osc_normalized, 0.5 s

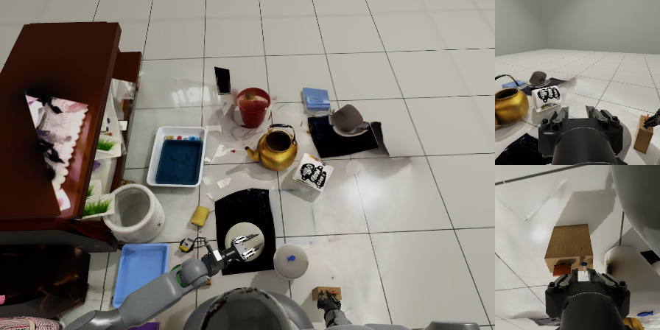R 199 -335 144, 56 -8 -82, 15 99 0, 19. L 380 -60 352, 47 -81 -34, -87 -50 0, 35. Camera 66 -1 1542, 48 -2 -88, -4 -100 0

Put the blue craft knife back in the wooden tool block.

[-0.010, 0.000, 0.004, 0.000, 0.000, 0.000, 0.59, 0.000, 0.000, 0.000, 0.000, 0.000, 0.000, 0.26]
